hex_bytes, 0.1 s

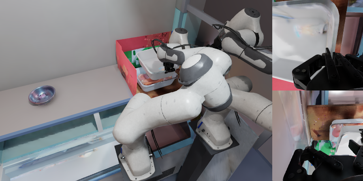R 444 582 913, -17 89 43, -93 0 -36, 88. L 208 744 947, -8 97 22, 38 23 -90, 8. Camera 1422, 0 70 71, 100 0 0

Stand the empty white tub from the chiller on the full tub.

800800800800800800000801811859800800800FFF
